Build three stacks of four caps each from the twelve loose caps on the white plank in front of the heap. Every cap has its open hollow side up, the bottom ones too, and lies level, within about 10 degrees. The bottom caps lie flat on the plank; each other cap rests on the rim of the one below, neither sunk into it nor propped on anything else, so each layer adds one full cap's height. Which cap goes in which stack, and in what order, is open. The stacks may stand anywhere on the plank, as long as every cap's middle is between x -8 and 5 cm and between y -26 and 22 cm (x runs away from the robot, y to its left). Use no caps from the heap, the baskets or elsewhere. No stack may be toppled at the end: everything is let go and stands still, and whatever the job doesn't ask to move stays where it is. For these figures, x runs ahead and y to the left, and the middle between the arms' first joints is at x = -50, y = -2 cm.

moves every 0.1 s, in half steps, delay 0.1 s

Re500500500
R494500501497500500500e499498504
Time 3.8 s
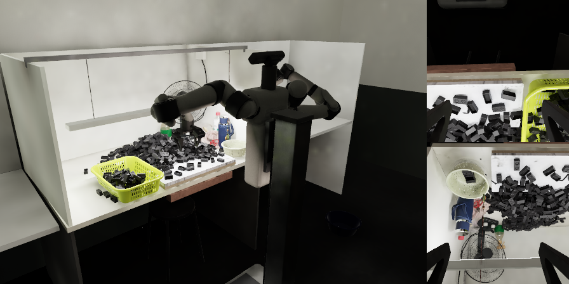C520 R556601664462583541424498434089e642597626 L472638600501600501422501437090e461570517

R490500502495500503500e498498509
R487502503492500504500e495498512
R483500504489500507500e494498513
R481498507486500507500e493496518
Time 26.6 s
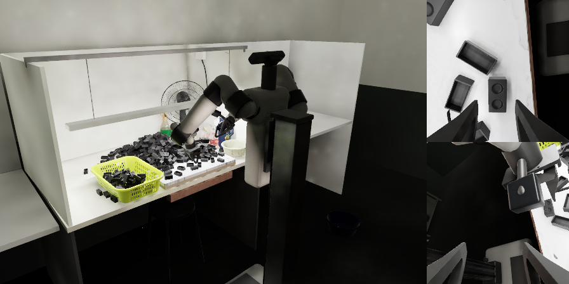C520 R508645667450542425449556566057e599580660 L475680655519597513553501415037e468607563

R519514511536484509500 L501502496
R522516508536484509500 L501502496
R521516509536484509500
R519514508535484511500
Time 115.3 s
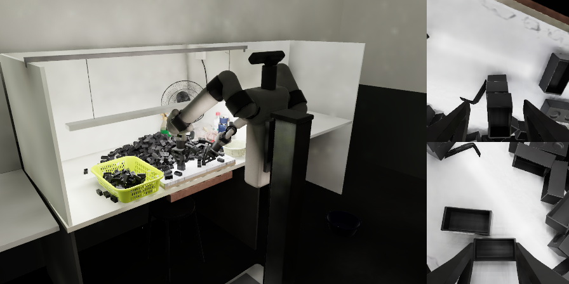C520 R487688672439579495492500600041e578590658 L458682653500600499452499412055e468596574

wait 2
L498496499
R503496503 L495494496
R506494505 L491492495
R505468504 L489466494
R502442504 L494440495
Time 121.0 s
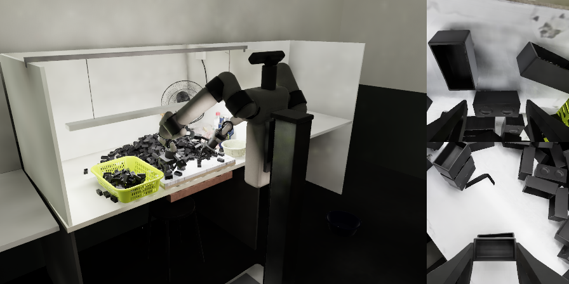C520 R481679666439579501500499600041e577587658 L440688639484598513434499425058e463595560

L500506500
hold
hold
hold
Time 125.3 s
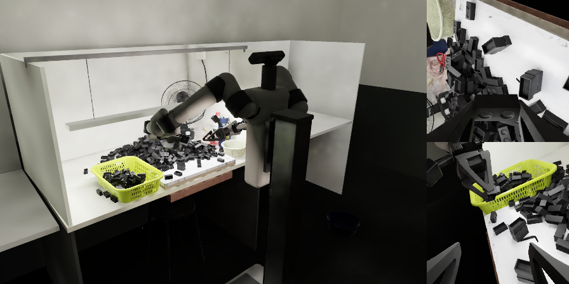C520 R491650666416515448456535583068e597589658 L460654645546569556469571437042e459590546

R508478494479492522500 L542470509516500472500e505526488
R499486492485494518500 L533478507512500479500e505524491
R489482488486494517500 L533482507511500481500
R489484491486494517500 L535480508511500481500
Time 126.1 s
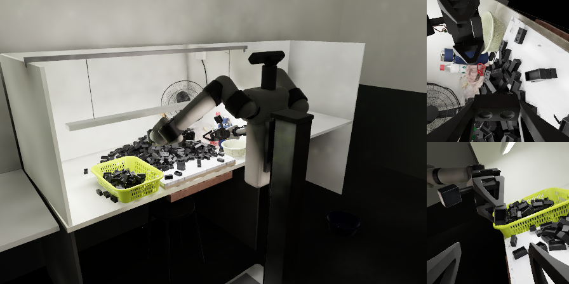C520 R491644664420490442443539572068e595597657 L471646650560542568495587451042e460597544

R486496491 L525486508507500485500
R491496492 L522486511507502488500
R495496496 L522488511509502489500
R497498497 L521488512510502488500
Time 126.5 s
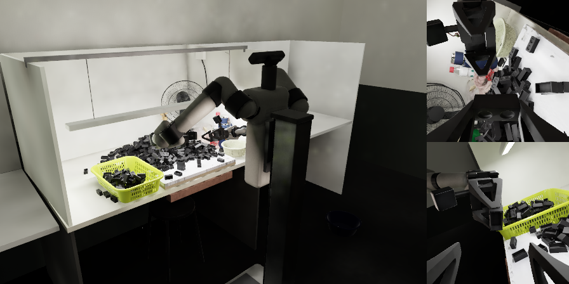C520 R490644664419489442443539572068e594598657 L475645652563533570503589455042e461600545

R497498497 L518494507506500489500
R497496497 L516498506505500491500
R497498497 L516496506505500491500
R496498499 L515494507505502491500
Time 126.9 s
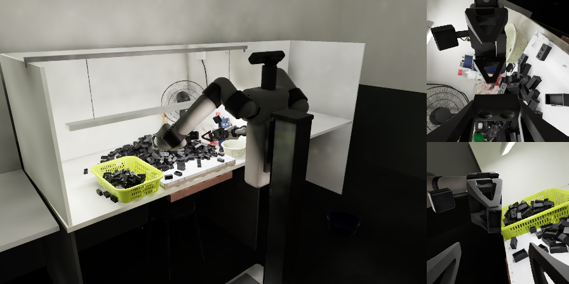C520 R490644663419489442443539572068e594598657 L478644654565525572509591459042e463603546

L511494506504502493500
L509494505504500495500
L510496503
L509498505
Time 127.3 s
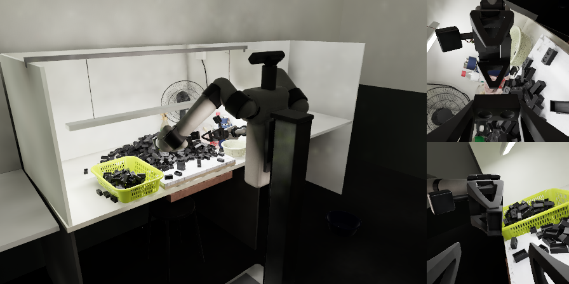C520 R490644663419489442443539572068e594598657 L479644655565522572513591461042e463605547

L511496509
L511496509
L511498506
L509500505
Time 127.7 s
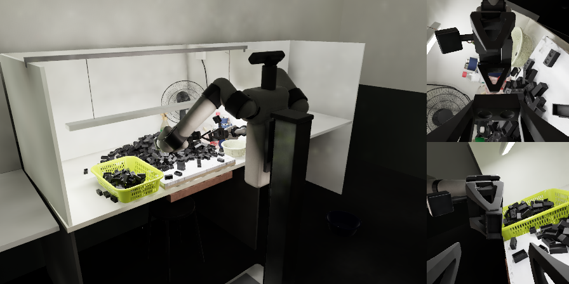C520 R489644663419489442443539572068e594598657 L480644656565521573513591462042e464606548

L513500506
L513502506
L512502505
L509502502
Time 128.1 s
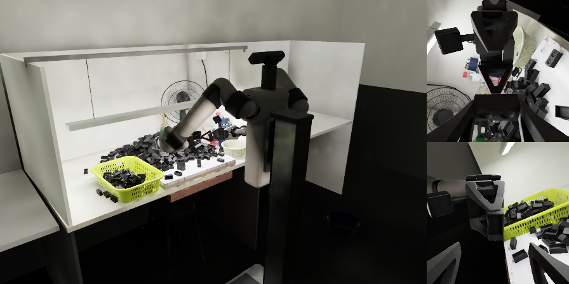C520 R489644663419490442443539572068e594598657 L481643657565520573513592462042e464606548

L507502501
L508500499
L507502498
L505502497
L507502498
L505502497
L505502497
L505502497
L505502497
L505502497
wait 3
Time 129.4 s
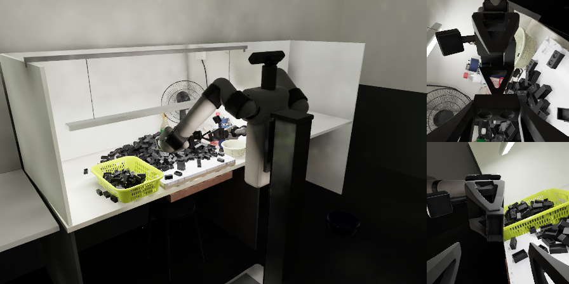C520 R489644663419490442443539572068e594598657 L482643658566520573513592463042e464606549

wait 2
R486498488500500500495
R476496482500500500495
R471494479499498502490
R485496487500498500490
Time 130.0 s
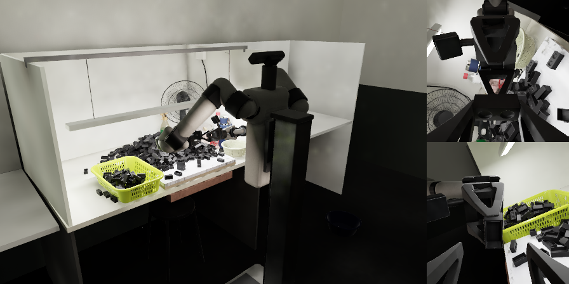C520 R486643661419489443443539572062e593598657 L482643658566520573513592463042e464606549

R489502491501498498490
R488502490501500498490
R489504491501500498490
R492504488501498498490
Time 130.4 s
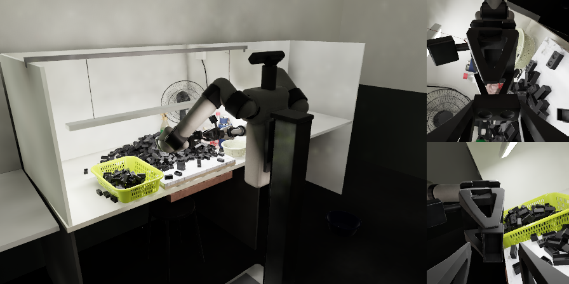C520 R483643659419488443443539573045e591599657 L482643658566520573513592462042e464606549

R492502491501498498493
R492502491
R492502491
R492502491
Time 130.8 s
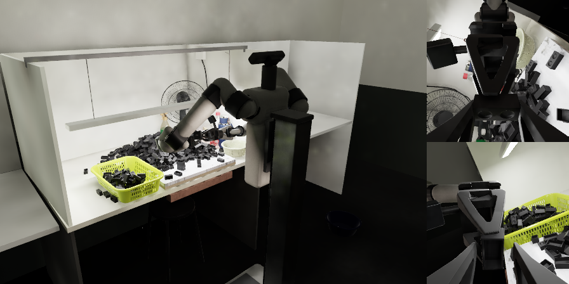C520 R481642658419488443443538573037e590599657 L482643658566520572513592462042e464606549

R495502493
R498502496
R501504498
R501506498
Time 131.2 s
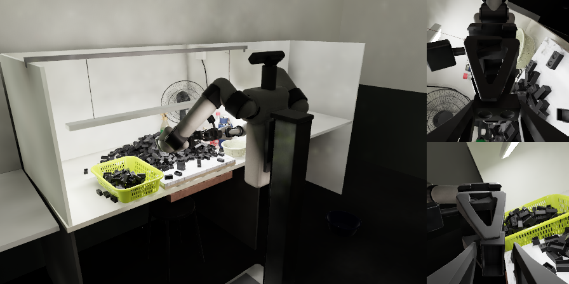C520 R480642657419488442443538573037e590599657 L482643658566520572513592462042e464606549

R503506497
R501506498
R501506498
R503506500
R503506500
R503506500
R503506500
R503506500
R503506500
R503504500
R503504500
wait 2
R504506501500500500495
R507508501500500500495
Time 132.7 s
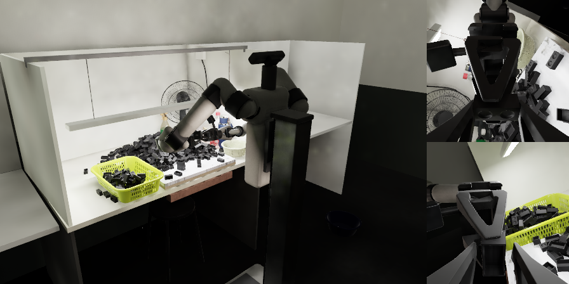C520 R480642657419488442442538572035e590599657 L482643658566520572513592462042e464606549

R506506499500500500490
R503504500500500500490
R503504500500500500490
R503502500500500500490
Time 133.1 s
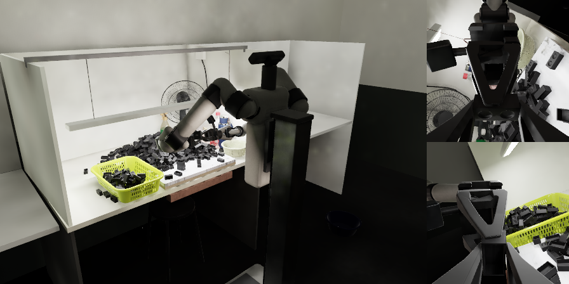C520 R480642657419488442442538572022e590599657 L482643658566520573513592462042e464606549

R503502500500500500490
R503502500500500500490
R501502498500500500495
R501502498500500500495
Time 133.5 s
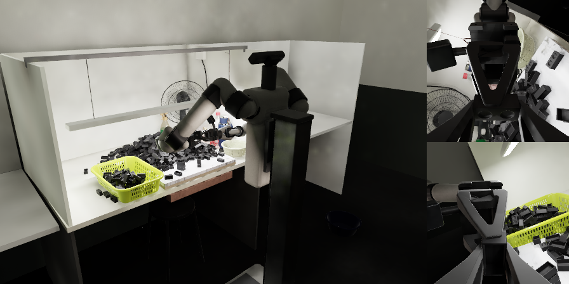C520 R480642657419488442442538572021e590599657 L482643658566520573513592462042e464606549

R503504500500500500495
R503504500500500500505
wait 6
R511504506 L499500502501500498516
R518504513 L499500502501500498516
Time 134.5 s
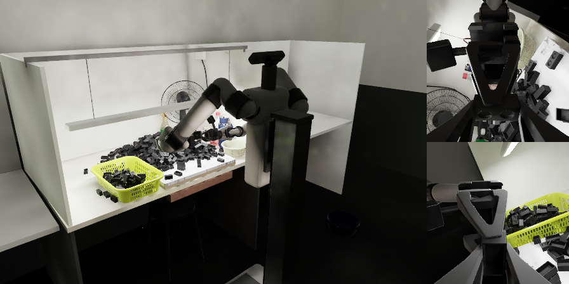C520 R480643657420488442442538572021e590599657 L482643658566521573513592462044e464606549

R527504517 L499500502500500500510
R520500519510494498500 L492498494
R513500516518490497500 L482494485
R506496515524488496500 L477494478
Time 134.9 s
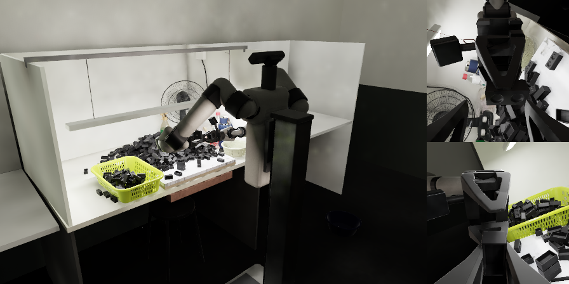C520 R485645657421492439441537571021e591599657 L482643657566521572513592462056e464606548

R501492514524488496500 L472496477493494502500
R501496514522488495500 L470494480485488506500
R501498514522488495500 L473496480481488510500
R498496509515492497500 L482500485487492510500
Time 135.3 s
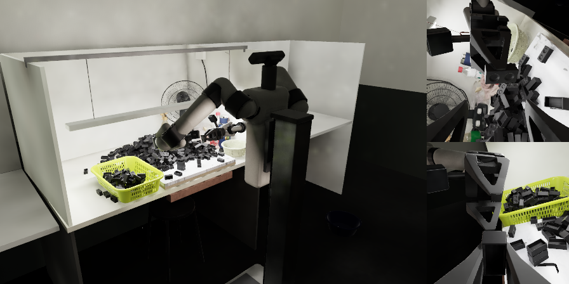C520 R487647660426506433436528572021e590595658 L478643652562527573513589456056e462601543

R495498506514490499500 L479504485485492508500
R496504505518488497500 L480506483482490509500
R496502507521488497500 L473506480481488510500
R495494506515492497500 L477502486486492507500
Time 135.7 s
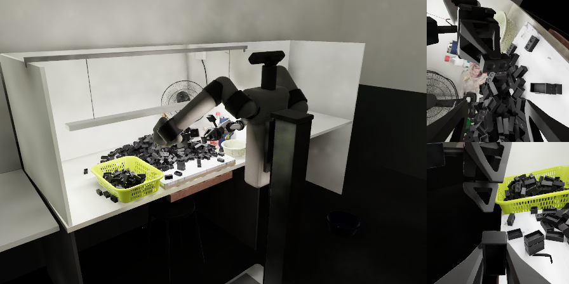C520 R487649661432517429432522570021e587593659 L474644649556539573510584447056e460594538

R495496506515492497500 L479506488486492507500
R495504506519488495500 L480510486484490507500
R494502508522488495500 L477508481481490510500
R493496505514490499500 L479504488488492508500
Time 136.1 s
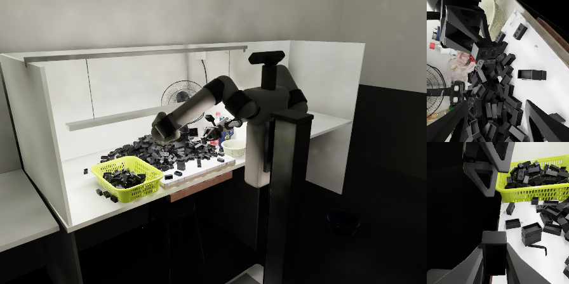C520 R487651662438529427428516568021e585590659 L470646646549550571509578439056e459589535

R492496506514492499500 L481504489488492508500
R494502508518490497500 L479512485484490507500
R492500506524488496500 L477512481480488509500
R491492505517492498500 L479506488486490507500
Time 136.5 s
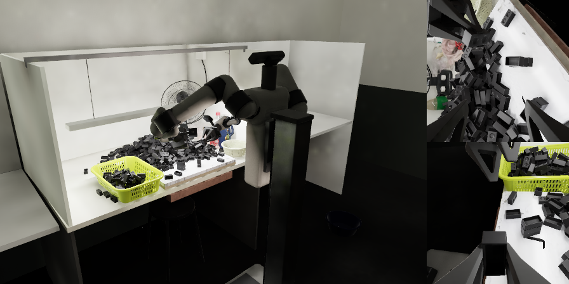C520 R487653662444539427424511564021e582588660 L466648643541560568509572431056e459584532

R489494507516492500500 L483504489486492507500
R491502508520490498500 L480512486482490509500
R489502507521488497500 L477512484481490510500
R488494505514492499500 L483506489489492507500
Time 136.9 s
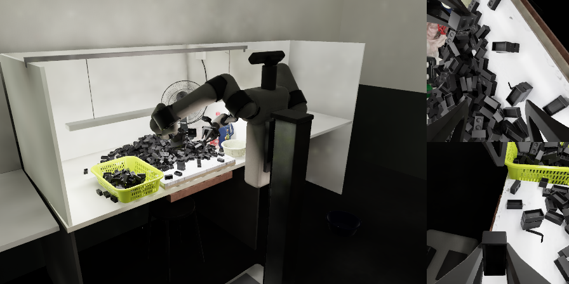C520 R486655662452550428419506559021e579586660 L463650640533570563509564424056e459580531

R489494507517492498500 L483508489488492505500
R494502508521490497500 L480514486484490507500
R490500509523490498500 L477514484481488510500
R488496508516494500500 L485506490486492507500
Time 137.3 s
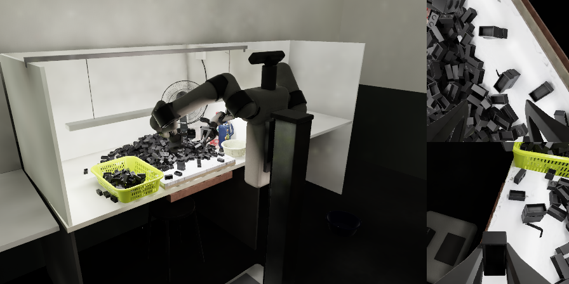C520 R486656663459560432415502553021e576583660 L459653638525578557511556418056e459578530

R489496507514494499500 L485508490486492507500
R491502508519490495500 L480514486484490507500
R488502508524488496500 L482516485482490509500
R486494507516494500500 L486508491488494508500
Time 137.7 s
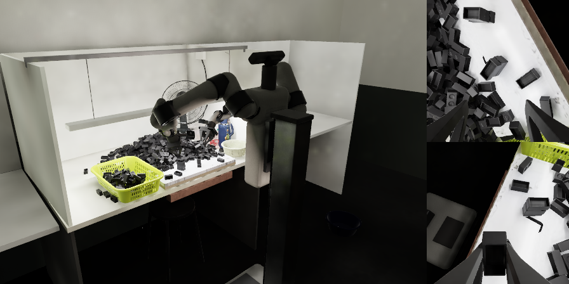C520 R485658663466569437411498546021e574581659 L455656635517585549514547413056e459576530

R489496507514494499500 L489508494486494507500
R492502506519490495500 L483514489482490509500
R488502505522488495500 L483516489481490510500
R485494506516494500500 L491510495489496507500
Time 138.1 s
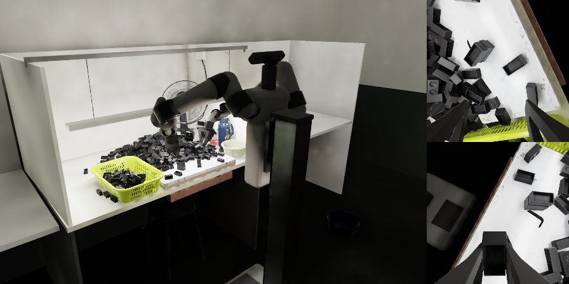C520 R485659663473578443408496539021e571579659 L451659631509591539518537409056e459575531

R488496508516494500500 L491510498489494507500e498512506
R494502508519492495500 L484516492484490510500
R491502508522490495500 L486520491482490509500
R485496503516492500500 L491512498489494507500
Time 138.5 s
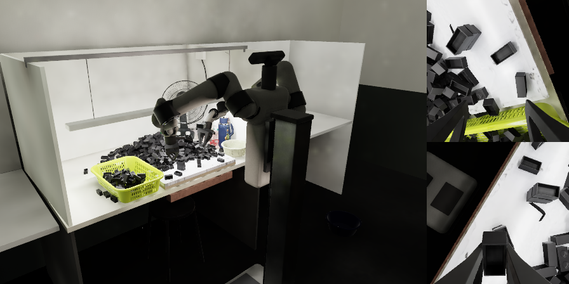C520 R485661665479585452406495533021e569577658 L449661629502595530522529407056e459577533

R486496504516492500500 L491514495486494507500
R492502506519490495500 L482518490484492510500
R489500504522490495500 L479520491481490510500
R484494500516492500500 L485516493486492507500
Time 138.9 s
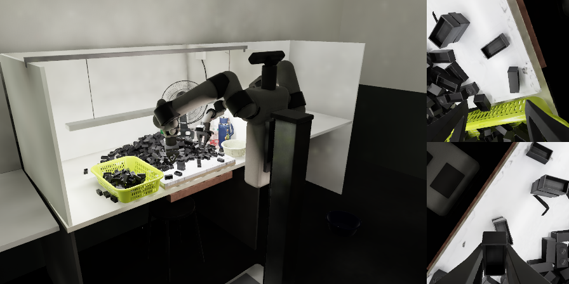C520 R485663666485591462403495526021e566575657 L447665627496598520525520405056e458578536

R484494500516492500500 L487516497488492508500
R489500504520490498500 L482520493483490512500
R487500500521488497500 L484526492481488510500
R486494498514492499500 L488516498489492507500
